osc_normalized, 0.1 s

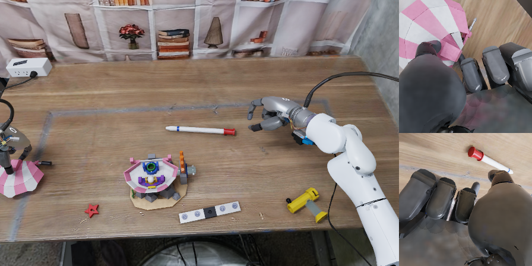R 574 -206 133, 8 50 -86, -99 16 0, 23, tips -46 -147 232, -45 -179 232, -14 -138 140, 5 -143 133, 21 -150 124. L 516 524 65, -21 53 -82, 96 -5 -27, 34, tips -66 148 221, -69 197 222, -32 150 130, -10 154 129, 2 168 110. Camera 34 -9 875, 57 -4 -82, -7 -100 0

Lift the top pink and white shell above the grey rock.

[0.000, 0.000, 0.000, 0.000, 0.000, 0.000, 0.47, 0.000, 0.000, 0.000, 0.000, 0.000, 0.000, 0.000, 0.000, 0.000, 0.000, 0.000, 0.000, 0.000, 0.000, 0.000, 0.010, -0.001, -0.012, 0.001, 0.013, -0.023, 0.39, 0.000, 0.000, 0.000, 0.000, 0.000, 0.000, 0.000, 0.000, 0.000, 0.000, 0.000, 0.000, 0.000, 0.000, 0.000]
